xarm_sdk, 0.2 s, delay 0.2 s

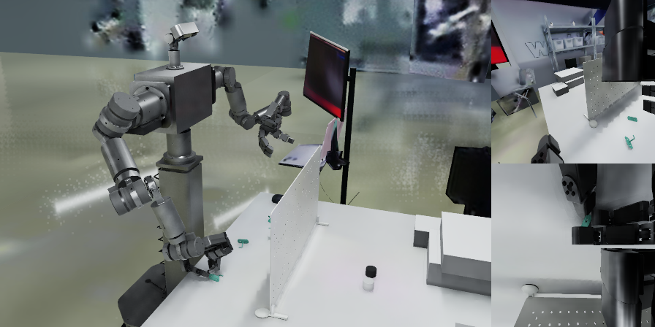R 254 -286 12, 41 -26 -87, -67 -74 -9, 5, tips -110 -64 130, -106 -71 116, -63 -68 112, -51 -80 42, -35 -101 42. L 338 444 340, 92 0 -39, 14 -94 32, 168, tips -105 4 160, -204 187 112, -182 211 113, -47 84 41, -29 104 40. Camera 898 -1679 1015, -32 88 -34, 94 34 0
right.set_servo_cartesian([254.2, -285.7, 12.0, -174.3, -28.6, -44.8])
right.set_gripper_position(27)
right.move_thumb(-110.2, -64.0, 129.7)
right.move_index(-106.2, -71.5, 116.4)
right.move_middle(-63.4, -67.5, 112.4)
right.move_ring(-51.1, -79.7, 42.0)
right.move_little(-34.7, -101.2, 41.7)
left.set_servo_cartesian([337.7, 444.3, 339.8, 140.5, -60.0, 43.8])
left.set_gripper_position(850)
left.move_thumb(-104.9, 4.0, 160.2)
left.move_index(-204.2, 186.6, 112.3)
left.move_middle(-181.7, 211.2, 112.9)
left.move_ring(-46.6, 83.6, 40.9)
left.move_little(-28.8, 103.8, 39.8)

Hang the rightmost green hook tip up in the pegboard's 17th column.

right.set_servo_cartesian([257.0, -282.7, 22.1, -173.5, -28.7, -45.1])
right.set_gripper_position(194)
right.move_thumb(-107.7, -48.4, 144.4)
right.move_index(-116.2, -85.1, 141.8)
right.move_middle(-86.6, -94.7, 134.7)
right.move_ring(-51.2, -79.8, 41.9)
right.move_little(-34.8, -101.3, 41.4)
left.move_thumb(-104.9, 4.3, 160.1)
left.move_index(-204.1, 186.5, 112.4)
left.move_ring(-46.8, 83.7, 40.2)
left.move_little(-29.0, 103.9, 39.2)
